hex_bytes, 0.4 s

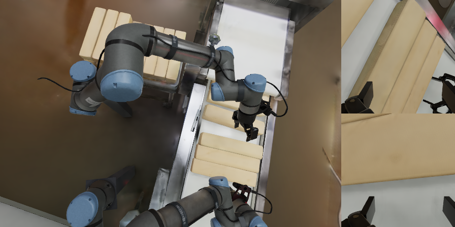R 334 933 -219, -7 95 29, 93 17 -33, 87. L 400 785 53, 19 80 -57, 28 -60 -75, 88. Camera 969, 6 98 19, 100 -6 0

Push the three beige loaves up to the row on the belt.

92384A8C16BA8D16F601565859D3BA89B7AF88D000
